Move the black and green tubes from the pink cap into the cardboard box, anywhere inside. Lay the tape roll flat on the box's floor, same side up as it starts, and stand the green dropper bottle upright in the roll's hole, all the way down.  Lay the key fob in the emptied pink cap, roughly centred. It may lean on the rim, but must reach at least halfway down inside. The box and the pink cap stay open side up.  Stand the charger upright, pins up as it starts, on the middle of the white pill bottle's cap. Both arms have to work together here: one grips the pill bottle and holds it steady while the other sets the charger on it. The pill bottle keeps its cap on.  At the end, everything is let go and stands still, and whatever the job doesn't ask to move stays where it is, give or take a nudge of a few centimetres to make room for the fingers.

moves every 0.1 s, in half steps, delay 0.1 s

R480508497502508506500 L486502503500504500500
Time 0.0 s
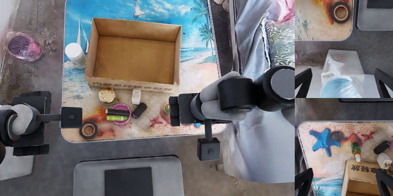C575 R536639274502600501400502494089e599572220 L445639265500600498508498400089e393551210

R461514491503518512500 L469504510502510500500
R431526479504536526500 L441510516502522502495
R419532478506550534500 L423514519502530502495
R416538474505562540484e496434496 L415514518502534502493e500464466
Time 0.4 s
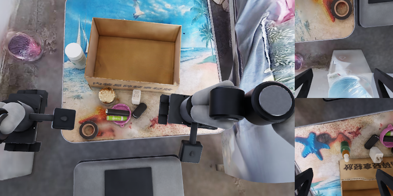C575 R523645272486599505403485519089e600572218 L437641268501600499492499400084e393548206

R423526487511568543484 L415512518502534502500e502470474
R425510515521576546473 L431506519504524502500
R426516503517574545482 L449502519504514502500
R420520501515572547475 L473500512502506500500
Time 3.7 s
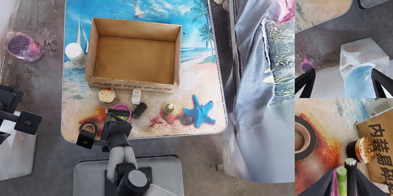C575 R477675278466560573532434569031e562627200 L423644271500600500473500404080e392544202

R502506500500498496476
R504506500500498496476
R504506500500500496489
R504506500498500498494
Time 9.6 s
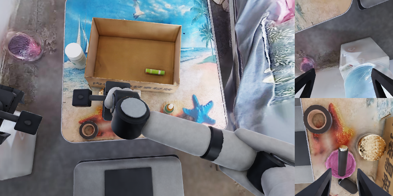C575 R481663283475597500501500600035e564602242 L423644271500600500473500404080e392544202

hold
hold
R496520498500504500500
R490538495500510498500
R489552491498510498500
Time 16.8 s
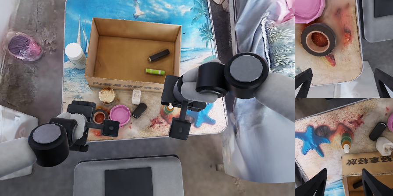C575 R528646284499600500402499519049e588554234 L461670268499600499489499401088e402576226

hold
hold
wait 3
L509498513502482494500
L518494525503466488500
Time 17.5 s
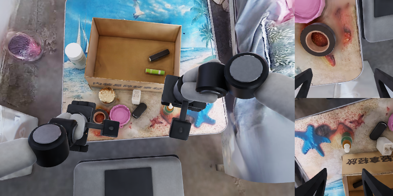C575 R528645285499600500402499519049e588554234 L461670269500600501493501400088e402579225

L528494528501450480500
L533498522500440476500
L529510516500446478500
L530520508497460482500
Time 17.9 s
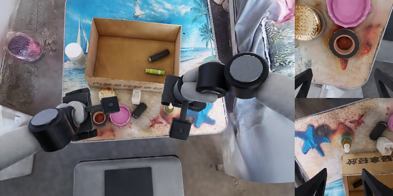C575 R528645285499600500402499519049e588554234 L465667278512599508532504405088e404589223

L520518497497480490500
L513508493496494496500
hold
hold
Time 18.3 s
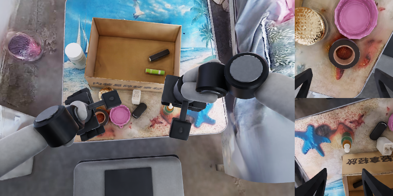C575 R528645285499600500402499519049e588554234 L468670277515599507541501409088e406597221

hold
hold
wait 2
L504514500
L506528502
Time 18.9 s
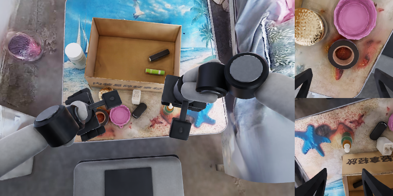C575 R528645285499600500402499519049e588554234 L469670277516599507541500409088e406598221

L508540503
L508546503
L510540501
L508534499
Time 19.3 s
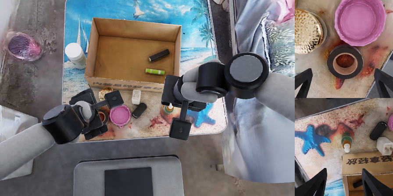C575 R528645285499600500402499519049e588554234 L469678278515599506542500409088e409601221

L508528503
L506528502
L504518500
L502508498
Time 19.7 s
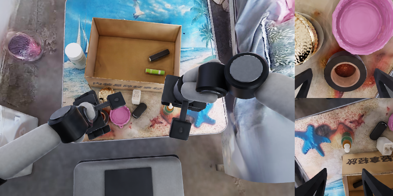C575 R528645285499600500402499519049e588554234 L470682279515599506542499409088e411603221

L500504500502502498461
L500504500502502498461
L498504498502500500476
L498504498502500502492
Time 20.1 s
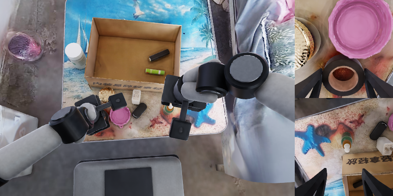C575 R528645285499600500402499519049e588554234 L471682279517598507541500409058e411604221

L496504500500500502492
L500502500500500500492
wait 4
L498480500
L498460500
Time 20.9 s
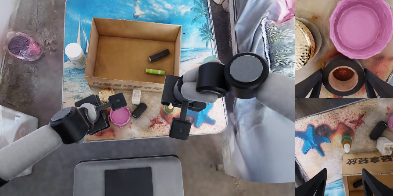C575 R528645285499600500402499519049e588554234 L471682279516598508541500409058e410602221

L504420506500502500490
L509390519500506498490
L517374547502510498490
L517376567502510500490
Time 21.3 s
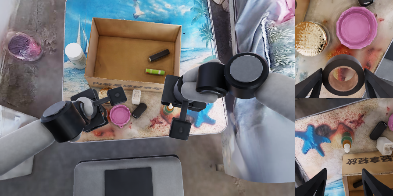C575 R528645285499600500402499519049e588554234 L472664282516598507538500408058e409594227

L530394594502512500490
L541412611500514498490
L548450622500516498490
L553474628502518498490
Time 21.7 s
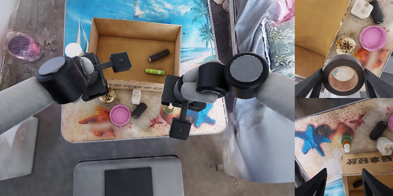C575 R528645285499600500402499519049e588554234 L476649304516599506532500405058e417583240

L553526610502516498490
L550560594500514498490
L542594561496512496490
L537610539496512496490
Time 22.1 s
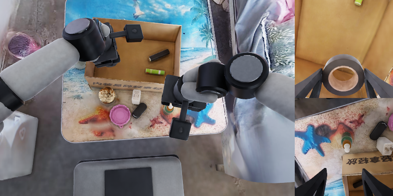C575 R528645285499600500402499519049e588554234 L481661324515599505523501403058e433583249

L531602514498510496490
L526584502500506496490
L522552501
L516530503
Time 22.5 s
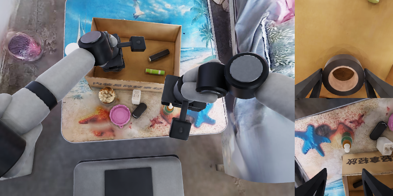C575 R528645285499600500402499519049e588554234 L483681325516599502520499402058e444590251

L514508505
L514498503
L510498501500500498515
L510498501500500498515
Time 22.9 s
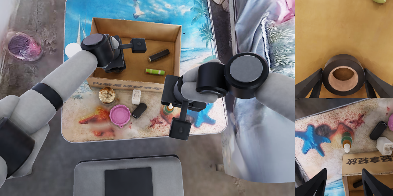C575 R528645285499600500402499519049e588554234 L484681326516599503519500402061e446591251

L510496501500500498511
L506494504
L502496504
L504496502
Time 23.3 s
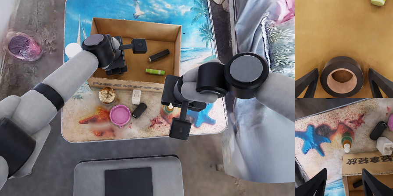C575 R528645285499600500402499519049e588554234 L485681326517599503519500402071e447591251

hold
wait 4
R496522504500504500500 L500482500
R494546506500510500500 L498464500
R490564499498512500500 L494428500502498494500
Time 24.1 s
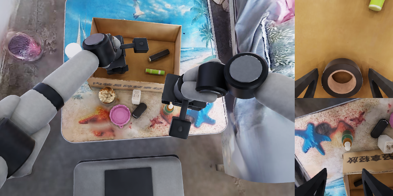C575 R528648287500600502402500522049e587556234 L487678326518598504518501402071e443590251

R489568491496510502500 L478410497503492490500
R490540495496506502500 L447402488505484484500
R496516498 L423402477507480480500
R498506498 L392424469512476477500
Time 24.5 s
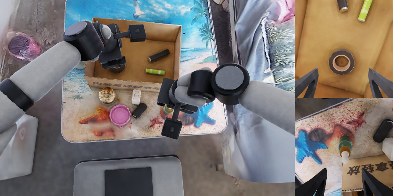C575 R527656286500600500404500526049e586560236 L483656324531595511526502403071e426587244

L372448461512474473500
L363482447508472470500
L364498443508472470500
L368510441508476472500
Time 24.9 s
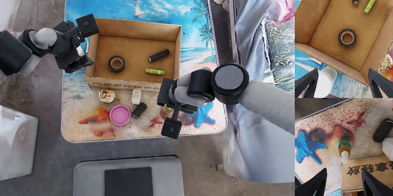C575 R527656286500600500404500527049e586561236 L459646318548583528545504411071e403585226

L372516439508478474500
L382522444505482480500
L393526447503486484500
L422520461501490490500
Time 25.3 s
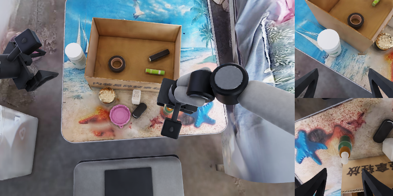C575 R527657286500600500404500527049e586561236 L436647308557572540556501417071e391581209

L442518472500494496500
L469508486
L486504495
hold
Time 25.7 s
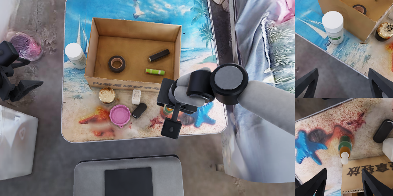C575 R527657286500600500404500527049e586561237 L429649305557571541558500419071e389577204

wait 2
R500514500
R500530500
R498542498
R496544498
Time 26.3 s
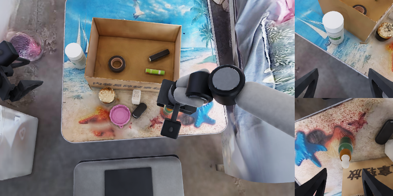C575 R527661286500600500404500527049e585564237 L429649305557571541558500419071e389577204

R496540498
R496534496
R498530498
R498528498
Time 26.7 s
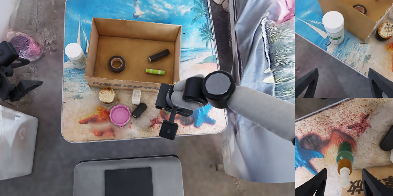C575 R527668286500600500404500527049e584568238 L429649305557571541558500419071e389577204

R498516498
R498504500
R498498502502500502463
R500498502502500502463
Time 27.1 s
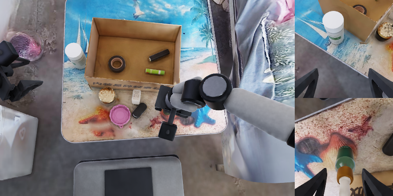C575 R526671285500600500404500527036e584570239 L429649305557571541558500419071e389577204

R500500502502500500476
R500500500500500500492
R500500500500500500492
R500500500500500500492
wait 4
R500482498
R500462498
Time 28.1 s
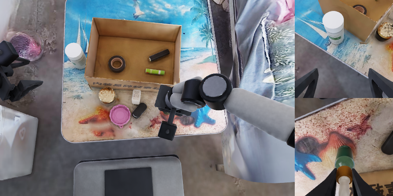C575 R526670285499600500404499527021e584568238 L429649305557571541558500419071e389577204

R498428504
R497402514
R480384533
R465380544
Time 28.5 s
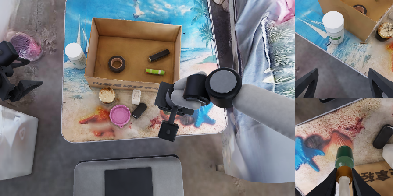C575 R525655286500600498404500528021e584562238 L429649305557571541558500419071e389577204

R438398560508502499490
R413420566512502497490
R397456575518504495490e444532556
R398478581525508492490e432544560
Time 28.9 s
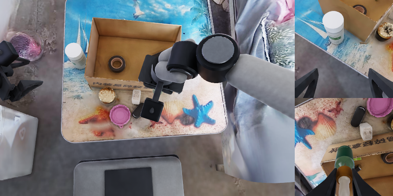C575 R510639299503600507405500531021e578560245 L429649305557571541558500419071e389577204

R397508577525512492490
R395530569525510492490
R399550565525510490490
R404562560523510492490
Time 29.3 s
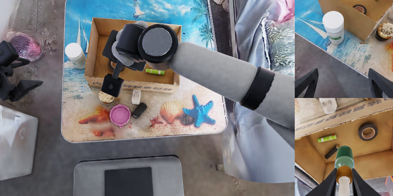C575 R492643317511596526408500540021e561570255 L429649305557571541558500419071e389577204

R425572541516506495490
R444576526512504497490
R469564512508504499490
R486550503
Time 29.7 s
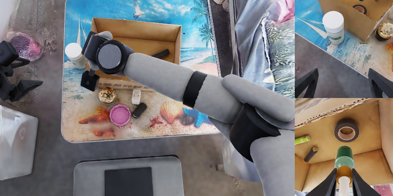C575 R481658323517592535410500544021e547580258 L429649305557571541558500419071e389577204

R494522502
R496504502
R496496502
R496496504
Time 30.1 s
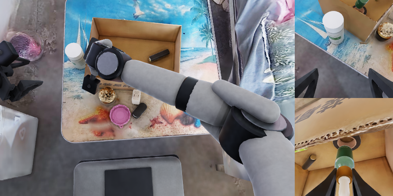C575 R481662323517592535410500544021e545583258 L429649305557571541558500419071e389577204

R496494504
R496494504
R498496502
R498498502
R498498502
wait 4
R500508504498498500490
R500516506496498502490
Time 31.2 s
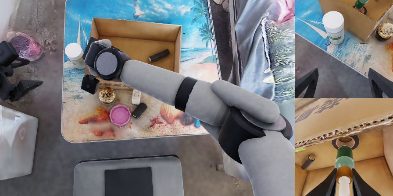C575 R481662323516592535410499544021e544583258 L429649305557571541558500419071e389577204

R500520502
R498520496
R493520483
R491514479
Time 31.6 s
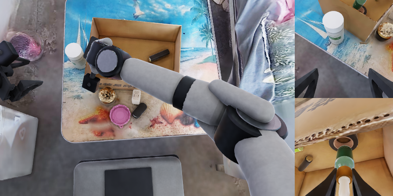C575 R480664324515593534410499543021e543583258 L429649305557571541558500419071e389577204

R497512486492500503490
R499512490483500507490
R504512498477500508490
R508512507473500510490
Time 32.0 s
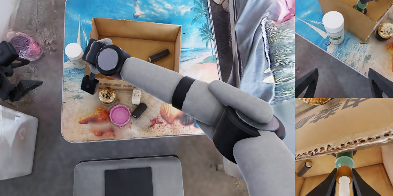C575 R480665323512596527410500543021e542584258 L429649305557571541558500419071e389577204

R504514506473500512490
R502514506473500514490
R502518500473500512490
R506524498473500512490
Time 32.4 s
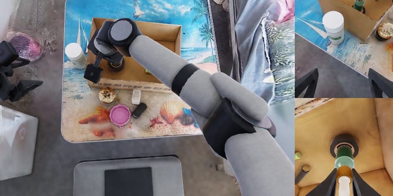C575 R481665327503599510410498543021e536582260 L429649305557571541558500419071e389577204

R506528494477500508490
R505534492484500505490
R503534484490500501490
R502534476492500501490
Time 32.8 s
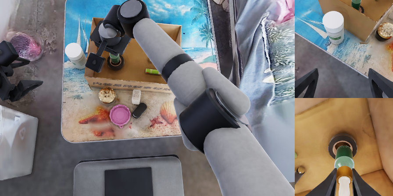C575 R480665330498600502410498543021e528580261 L429649305557571541558500419071e389577204

R508534476492500499490
R508534476492500499490
R510534475492500499490
R508534474492502499490
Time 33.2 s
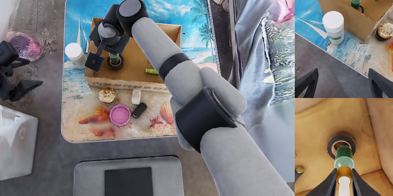C575 R480665330498600502410497543021e527579262 L429649305557571541558500419071e389577204

R508534474492500499490
R508534474492500499490
R508534474492502499490
R510534475492502499490
R508534474492500499490
R508534474492500499490
R508534474492502499490
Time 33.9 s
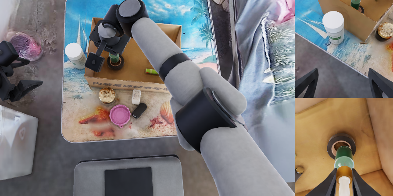C575 R480665330498600502410497543020e527580262 L429649305557571541558500419071e389577204

R510534475492502499490
R508534474492500499490
R500500500500500500490
hold
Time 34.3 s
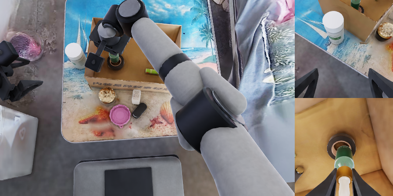C575 R480665330498600502410498543020e527580261 L429649305557571541558500419071e389577204

R502504498
R502506496
R502500496
R504496496
R505498492
R509498493
R511500493
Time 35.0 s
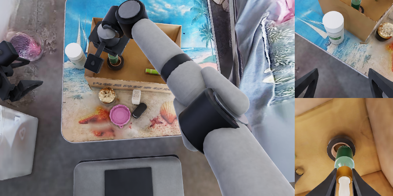C575 R480665328497600502410497542020e529580261 L429649305557571541558500419071e389577204

R511502493
R510502495
R506504496
R506504498
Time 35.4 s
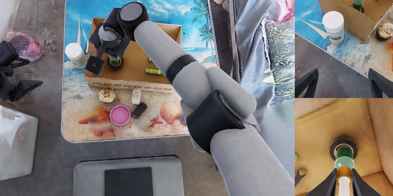C575 R481665328498600502410497543020e532580261 L429649305557571541558500419071e389577204

R504504498
R504504496
R504504496
R502502496
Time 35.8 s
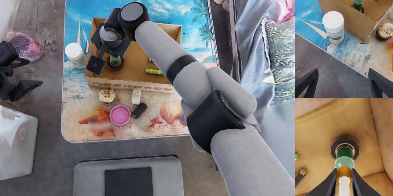C575 R481665328498600502410498543020e532580261 L429649305557571541558500419071e389577204

R502502498
R502502496
R502502496
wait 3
R500502500
R498504502
R498508502
R498512500
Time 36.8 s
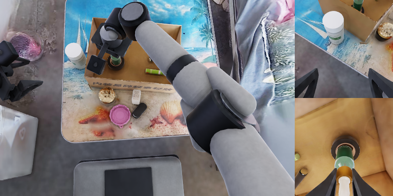C575 R482665328499600502410499543021e531580261 L429649305557571541558500419071e389577204

R494514498
R496516498
R496510498
R494506498
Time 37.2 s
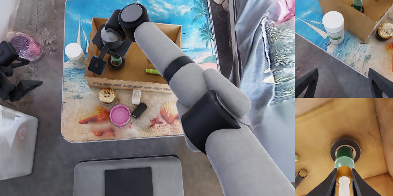C575 R482668328499600501410499543021e530581261 L429649305557571541558500419071e389577204

R496502498
R496502498
hold
R494500500
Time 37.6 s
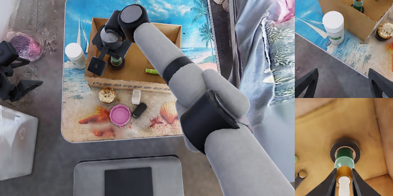C575 R482668328499600501410499543021e529581261 L429649305557571541558500419071e389577204

hold
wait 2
R500506502
R502510502
R500510498
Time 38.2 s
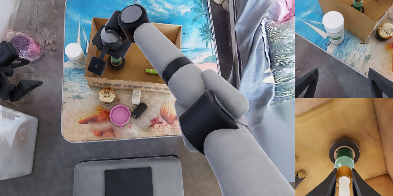C575 R482669328499600502410498543021e529581261 L429649305557571541558500419071e389577204

R496508498
R496504500
R498504496
R498504496500498500525
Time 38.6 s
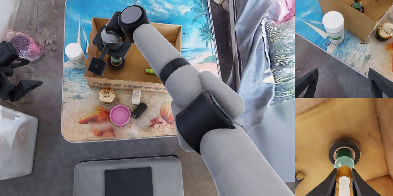C575 R482669329499600502410498543021e527581261 L429649305557571541558500419071e389577204

R498502498500500500525
R500502498498500500517
hold
hold
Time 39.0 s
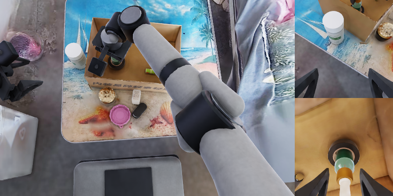C575 R482669328498600501410497543043e527581261 L429649305557571541558500419071e389577204

hold
hold
hold
hold
hold
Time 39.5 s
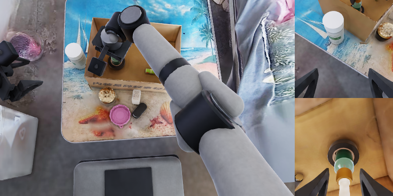C575 R481670328498600501410498543043e527581261 L429649305557571541558500419071e389578204

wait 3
R500482500 L507516509507498488500
R500462500 L517534519515496479500
R502438506504500500500 L528556526529490462500
R511426513508500499500 L540562531540488449500
